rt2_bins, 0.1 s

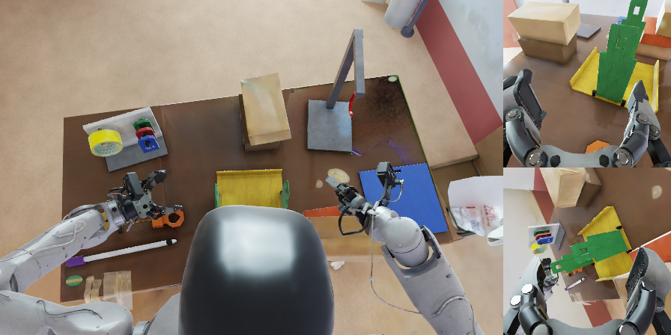R 406 -205 248, 64 49 -59, -27 -57 -77, 98. L 384 234 171, 53 -84 -6, -85 -53 0, 99. Camera 74 -3 1224, 35 2 -93, 10 -99 1

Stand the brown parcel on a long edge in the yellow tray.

0 122 125 130 140 126 121 48 128 128 128 128 128 128 44
